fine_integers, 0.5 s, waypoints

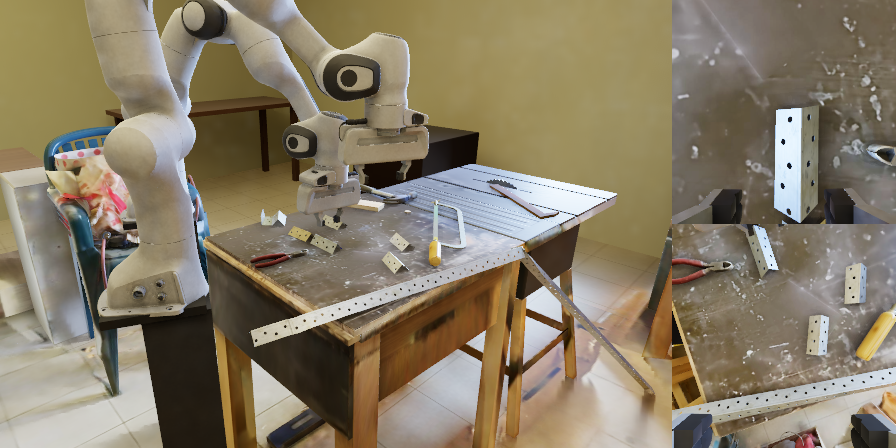R 456 -348 251, -1 0 -100, 100 5 -1, 76. L 410 -109 71, -6 -2 -100, -92 -39 6, 46. Camera 42 -1251 521, 30 88 -36, 95 -32 0
45595,-34800,25114,-21573,-22737,114,7592,41003,-10909,7068,25767,-17038,-597,4568

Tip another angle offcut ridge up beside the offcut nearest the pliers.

45574,-34784,25126,-21563,-22744,129,7760,40597,-10793,7128,26022,-17507,-16,4757
